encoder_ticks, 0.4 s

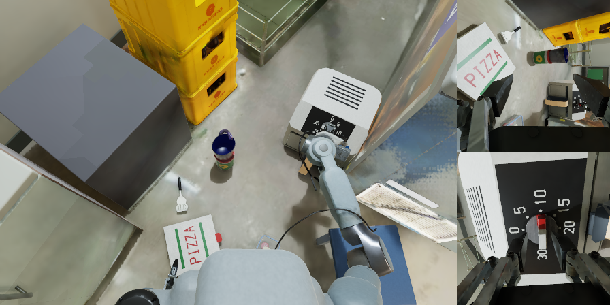R joints -38 63 5 84 116 46 54, 648 -353 285, 62 -33 -71, -63 32 -71, 34. L joints 153 -63 -23 -125 -95 -24 29, 107 226 310, 88 -6 -47, 45 -23 86, 79. Camera 74 31 1449, 37 2 -93, 2 -100 -1
1617,2768,2109,3001,3369,2576,2660,34,3787,1332,1784,627,966,1770,2375,79

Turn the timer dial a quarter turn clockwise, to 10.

1561,2796,2172,3124,3233,2570,2793,35,3787,1332,1784,627,966,1770,2375,80
